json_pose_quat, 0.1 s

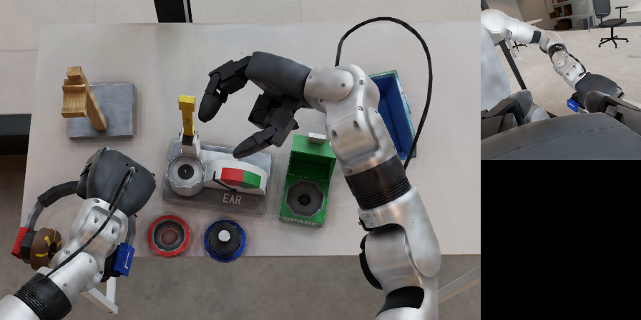R 347 14 276, -62 76 -20, 78 58 -21, 55, tips -28 53 130, -29 118 127, -56 47 56. L 333 171 76, 17 32 -93, 76 -64 -8, 9, tips 9 71 122, 7 83 127, 44 34 51. Camera 39 1 1029, 34 -1 -94, -3 -100 0
{"right": {"position": [0.347, 0.014, 0.276], "rotation": [0.598, -0.407, -0.659, -0.208], "gripper": 0.055, "thumb": [-0.028, 0.053, 0.130], "index": [-0.029, 0.118, 0.127], "middle": [-0.056, 0.047, 0.056]}, "left": {"position": [0.333, 0.171, 0.076], "rotation": [0.113, -0.894, -0.409, -0.147], "gripper": 0.009, "thumb": [0.009, 0.071, 0.122], "index": [0.007, 0.083, 0.127], "middle": [0.044, 0.034, 0.051]}}

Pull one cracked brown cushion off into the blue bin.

{"right": {"rotation": [0.598, -0.406, -0.659, -0.208], "gripper": 0.060, "thumb": [-0.027, 0.054, 0.130], "index": [-0.029, 0.117, 0.127]}, "left": {"position": [0.326, 0.153, 0.103], "rotation": [0.046, -0.890, -0.431, -0.143], "gripper": 0.000, "index": [0.007, 0.084, 0.127]}}
